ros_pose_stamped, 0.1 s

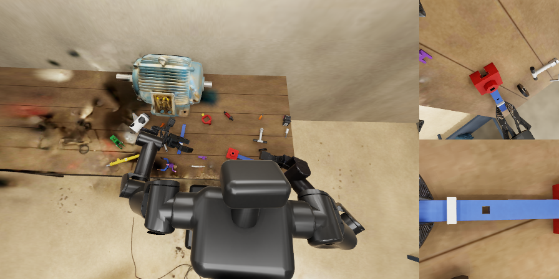R 250 -241 25, 7 22 -97, 96 -27 1, 24. L 313 212 104, -11 -86 -49, -62 -33 71, 103. Camera 50 92 1179, 29 2 -96, 8 -100 0
right_pose: {position: {x: 0.2500, y: -0.2411, z: 0.0247}, orientation: {x: -0.793, y: -0.598, z: -0.096, w: 0.068}}
right_gripper: {position: 0.0242}
left_pose: {position: {x: 0.3135, y: 0.2125, z: 0.1039}, orientation: {x: 0.805, y: -0.314, z: 0.123, w: 0.489}}
left_gripper: {position: 0.1030}

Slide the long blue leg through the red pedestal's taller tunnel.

right_pose: {position: {x: 0.2565, y: -0.2181, z: 0.0247}, orientation: {x: -0.792, y: -0.599, z: -0.098, w: 0.070}}
right_gripper: {position: 0.0215}
left_pose: {position: {x: 0.3135, y: 0.2124, z: 0.1038}, orientation: {x: 0.804, y: -0.314, z: 0.123, w: 0.489}}
